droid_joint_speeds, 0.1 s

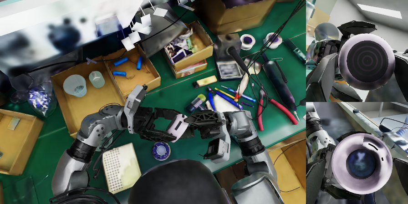R joints -16 -32 -10 -18 -2 -65 35, 184 -63 227, 15 92 37, 2 -37 93, 81. L joints -73 39 -45 5 -96 39 -66, 186 -56 231, -54 -77 35, -61 64 47, 64. Camera 107 27 651, 34 -12 -93, -34 -94 0

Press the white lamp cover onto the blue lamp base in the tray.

[0.00, 0.00, 0.00, -0.01, 0.00, 0.00, 0.00, 0.00, 0.00, 0.00, 0.00, 0.00, 0.00, 0.00, 0.00, 0.72]
